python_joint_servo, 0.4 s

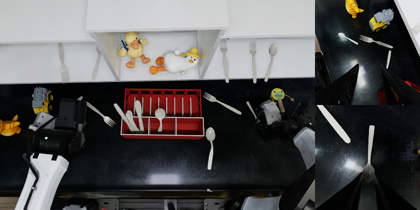R joints -33 101 52 -29 -17 -54, 296 -384 14, 32 14 -94, 39 -92 0, 22. L joints -6 73 57 -59 -30 -70, 259 304 152, 27 47 -84, 92 -39 7, 45. Camera 147 -3 848, 27 2 -96, 0 -100 -2
right.servo_j([-0.570, 1.765, 0.902, -0.503, -0.296, -0.949])
right.gripper.move(0.022)
left.servo_j([-0.098, 1.272, 1.000, -1.038, -0.516, -1.225])
left.gripper.move(0.045)

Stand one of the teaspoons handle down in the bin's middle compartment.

right.servo_j([-0.569, 1.735, 0.963, -0.606, -0.284, -0.941])
right.gripper.move(0.016)
left.servo_j([0.600, 1.534, 1.086, -1.110, 0.008, -1.249])
